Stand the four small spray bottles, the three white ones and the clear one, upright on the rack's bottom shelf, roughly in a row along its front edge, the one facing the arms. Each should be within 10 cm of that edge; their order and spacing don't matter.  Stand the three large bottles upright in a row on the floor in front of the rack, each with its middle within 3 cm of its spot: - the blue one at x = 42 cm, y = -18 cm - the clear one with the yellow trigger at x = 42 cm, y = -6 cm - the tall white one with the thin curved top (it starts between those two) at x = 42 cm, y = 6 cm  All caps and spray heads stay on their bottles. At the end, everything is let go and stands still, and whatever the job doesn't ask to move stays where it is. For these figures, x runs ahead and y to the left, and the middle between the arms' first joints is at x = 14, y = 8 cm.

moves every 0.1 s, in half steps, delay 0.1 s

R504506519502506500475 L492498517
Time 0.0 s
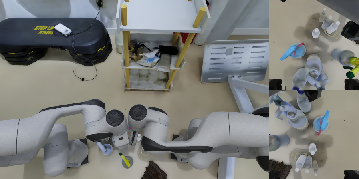C563 R505709293499600499525501597079e617624267 L483709288501600499527498404079e370624259

R507512537504512499475 L481498534504500501500
R508524564502520498492 L461496563
R504530575500524500509 L451496578
R481530566500530500500 L437494596
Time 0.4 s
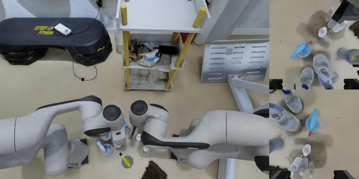C563 R506713305499600500538500593053e612622267 L476709299501600500527500404078e368625257

R461526547500534498500 L428494601
R425522514500536498500 L420492598
R405522499500540500500 L419492596
R411532490500538500500 L415492592500502502500
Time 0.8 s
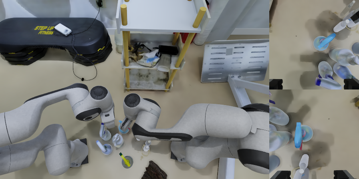C563 R496717310499600500559500581053e599619270 L462707318501600500527500404078e364628254

R426542492500536498500 L411492589
R457548502500530498500 L406492584
R473548504500522500500 L403492580
R491536505500514500500 L399494575
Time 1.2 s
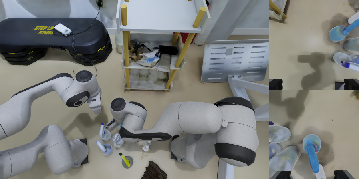C563 R483727309501600500578500563053e582617275 L440706338500600500527500404078e362629250

R496524503500508500500 L397492573
R498508500 L396492567498502500500
L397494563
L408496554
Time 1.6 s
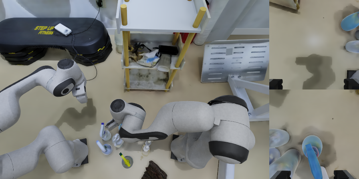C563 R482730309500600500580500560053e578618276 L421704351501600500526500404078e361630249

L419496548500502502500
L441496535
L454496528
L474500517
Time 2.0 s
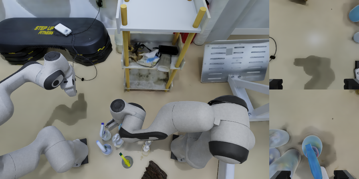C563 R482730309500600500580500560053e578618276 L405703360500600500525500403078e362629250

L482500512
L493500505
L496500503
hold
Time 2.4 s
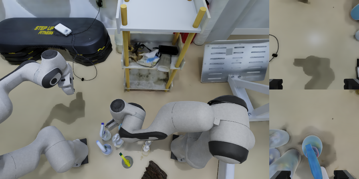C563 R482730310501600500580500560053e578618277 L403703362500600500525500403078e362629251

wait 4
R500524502
R500550502500498500500
R500566502
R500562502
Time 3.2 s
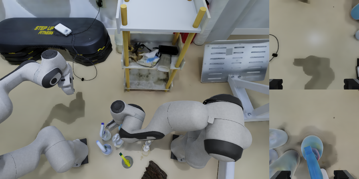C563 R482737310501600500580500560053e574618278 L402703362500600500525500403078e362629251

R500536502502498502493
R500522500502498500493
R502508500500498500460
R500502500500500500460
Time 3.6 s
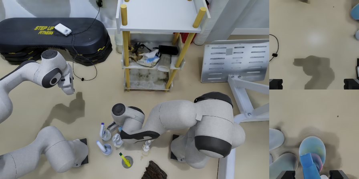C563 R482745310500600500579500561036e568619280 L402703362500600500525500403078e362629251

R500500500500500500470
R500498500500500500482
R500498500500500500482
R500498500500500500482
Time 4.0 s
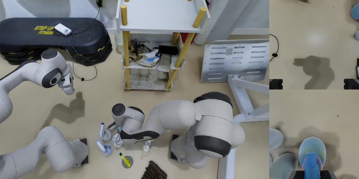C563 R482745310500600500579500561019e569619280 L402703362500600500525500403078e362629251

R500476500
R500454500
R502442500
R502450498
R502478498
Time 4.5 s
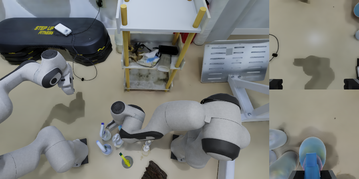C563 R482736310500600500579499561019e574618278 L402703362500600500525500403078e362629251

R500494498
hold
hold
hold
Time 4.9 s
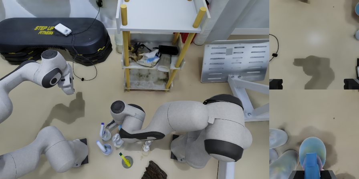C563 R482735310501600500579499561019e576618277 L402703362500600500525500403078e362629251

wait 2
R523500511
R545500522
R584498537500494502490
R601496544500488502490
R616498550500476500490
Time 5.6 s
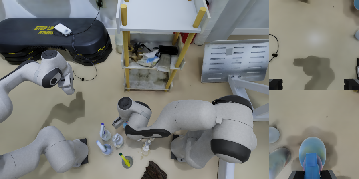C563 R494735315500600500577500563019e583618276 L402703362500600500525500403078e362629251

R620500554502464500490
R612500549502454500490
R603498544500448500490
R591498540500448500490
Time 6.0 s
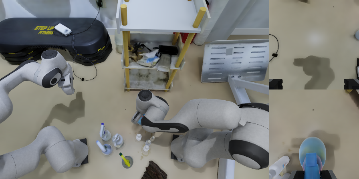C563 R520735327500600500551500586019e601619271 L402703362500600500525500403078e362629251

R591498544500448500490
R605502548502448500490
R614506550500450500490
R607510546500458500490
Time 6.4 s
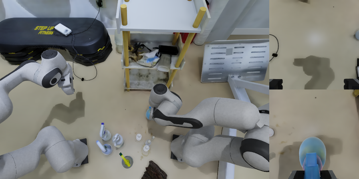C563 R538735335500600500518500598019e611621267 L402703362500600500525500403078e362629251

R593512543500466500490
R559528528502478498490
R536544517502488500490
R511544506
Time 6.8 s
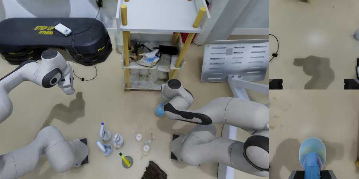C563 R554739343500600500497500600019e615623264 L402703362500600500525500403078e362629251

R503530504
R500508502
hold
hold
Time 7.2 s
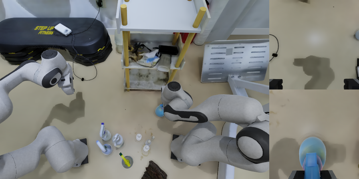C563 R555745343500600500495500600019e611621269 L402703362500600500525500403078e362629251

hold
hold
hold
hold
R500500500500500500528
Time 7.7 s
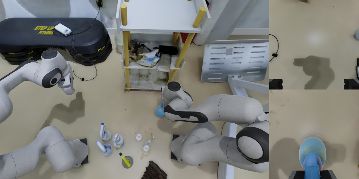C563 R555745343500600500495500600019e611621269 L402703362500600500525500403078e362629251

R500500500500500500528
R500500500500500500526
R502500500500500500505
hold
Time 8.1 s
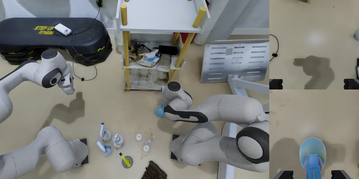C563 R555745343500600500495500600047e612622268 L402703362500600500525500403078e362629251

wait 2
R500476500
R500452500
R497422496500504500500
R495414489498508500500
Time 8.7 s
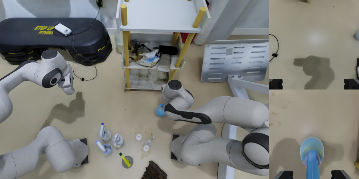C563 R555736343499600501496499600047e617624262 L402703362500600500525500403078e362629251

R488432482498510498500
R485454478498514498500
R476468469500518500507
R471462460500520500507
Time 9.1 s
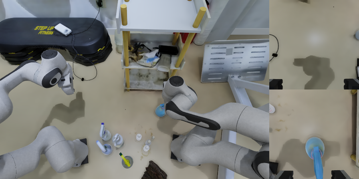C563 R552725339500600500507500600048e625630253 L402703362500600500525500403078e362629251

R453468429500522500505
R434478406498526500500e536528489
R420494388500526500500e534520504
R420498388500524500500
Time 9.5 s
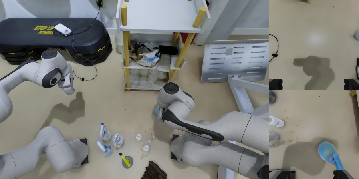C563 R542720324500600500522500597052e630634250 L402703362500600500525500403078e362629251

R420500388500524500500
R420500388500524500500
R420500388500524500500
R418502388498526500500
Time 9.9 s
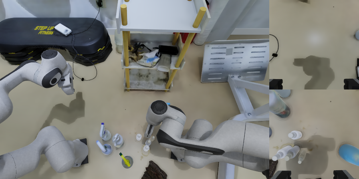C563 R526720301500600501539500592052e631634255 L402703362500600500525500403078e362629251

R418504388498526500500
R418506390500526498500
R418510388500526498500
R418512388500526500500
